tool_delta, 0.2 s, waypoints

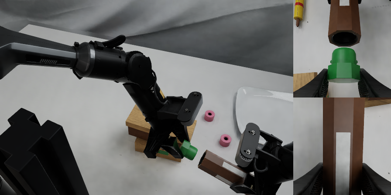R 199 500 249, -41 89 20, 45 0 89, 42. L 77 477 312, 49 84 -23, -45 2 -89, 35. Camera 616, 0 72 70, 100 0 0

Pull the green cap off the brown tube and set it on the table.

R500500501500500499489 L497502496498501498489
